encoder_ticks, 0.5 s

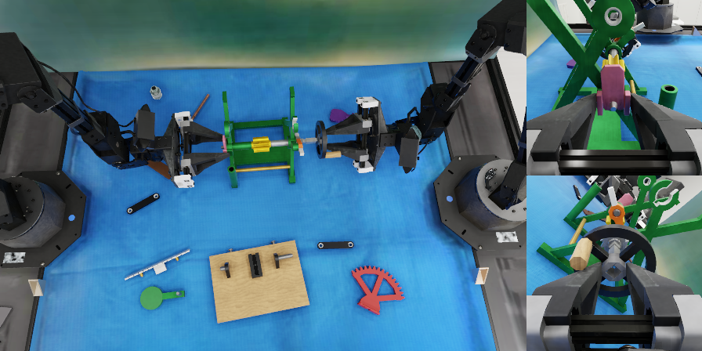R joints -51 32 63 126 93 131, 131 -146 86, -6 100 1, 69 3 72, 22. L joints 31 28 58 28 -87 -3, 121 76 90, 5 -100 1, -100 -5 0, 30. Camera -207 3 771, 36 -1 -93, -3 -100 0
1467,2408,2762,3478,3108,3538,22,2402,2366,2704,2370,1057,2016,30

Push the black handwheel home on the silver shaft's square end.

1479,2406,2752,3485,3101,3550,9,2402,2366,2704,2370,1057,2016,24
